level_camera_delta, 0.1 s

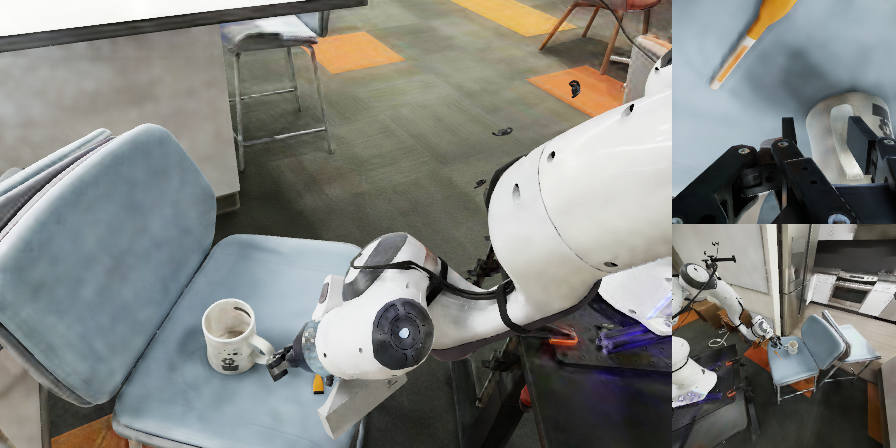R -48 663 414, -38 81 44, -78 -2 -63, 40. Camera 749, 3 67 74, 100 -4 0

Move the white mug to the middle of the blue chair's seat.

R482479504499471495501
